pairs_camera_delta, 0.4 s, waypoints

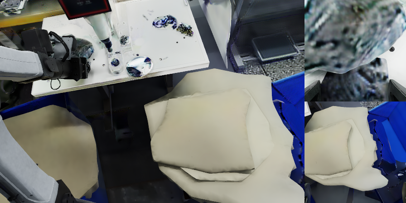R 329 -41 266, 16 -1 99, 98 11 -16, 98. L -262 -118 725, 12 -18 98, 99 1 -12, 74. Camera 568, -10 -47 -88

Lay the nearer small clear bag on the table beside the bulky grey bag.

R: position x=+0 y=+0 z=+0 | L: position x=+0 y=+0 z=+0 rotation rx=+0.0 ry=+0.2 rz=+0.1 grip=+14
